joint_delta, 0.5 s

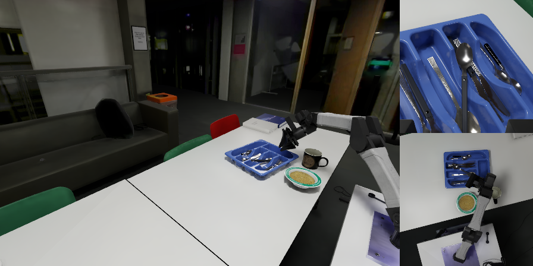R joints -35 138 127 -51 -45 -76, 516 -247 113, 67 40 -62, 68 -67 30, 26. Camera 184 795 620, 62 -68 -39, -74 -68 1

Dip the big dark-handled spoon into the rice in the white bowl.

done
